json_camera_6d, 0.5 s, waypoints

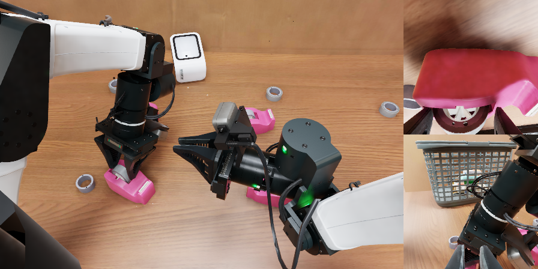R -31 20 454, -94 -26 22, 34 -73 60, 12. L -159 68 574, -24 86 46, 85 42 -34, 47. Camera 545, 0 -63 -78
{"right": {"position": [-0.031, 0.020, 0.454], "rotation": [-0.003, -0.636, -0.772, 0.340, -0.726, 0.598], "gripper": 0.012}, "left": {"position": [-0.159, 0.068, 0.574], "rotation": [0.479, -0.310, 0.822, 0.845, 0.415, -0.336], "gripper": 0.047}}

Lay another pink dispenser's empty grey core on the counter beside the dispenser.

{"right": {"position": [-0.032, 0.019, 0.453], "rotation": [-0.005, -0.636, -0.772, 0.344, -0.726, 0.596], "gripper": 0.012}, "left": {"position": [-0.157, 0.050, 0.555], "rotation": [0.488, -0.306, 0.818, 0.840, 0.421, -0.344], "gripper": 0.046}}
